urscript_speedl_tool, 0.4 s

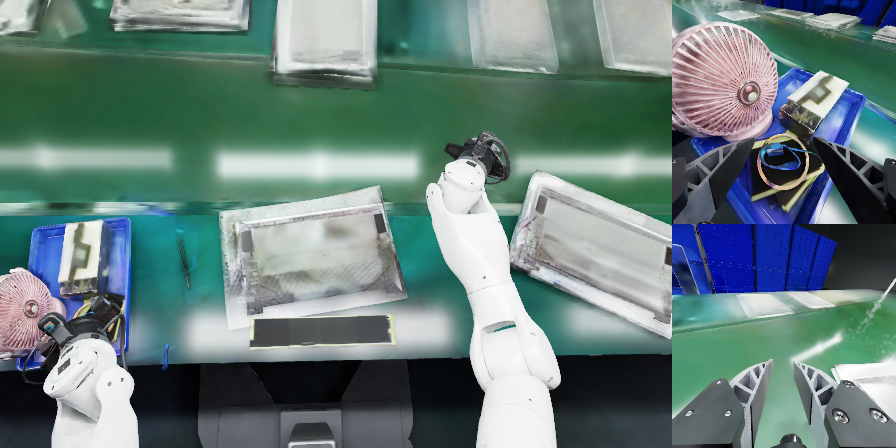R 400 797 526, 52 42 74, 84 -11 -53, 24. L -460 833 125, -54 67 51, 68 0 73, 71. Camera 933, 5 93 37, 100 -6 0

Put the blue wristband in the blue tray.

speedl(in_tool([0.000, 0.000, 0.000, 0.00, 0.00, 0.00]), a=5) # right
rq_move(179) # right
speedl(in_tool([0.075, 0.050, -0.054, 0.01, 0.21, 0.00]), a=5) # left
rq_move(24) # left
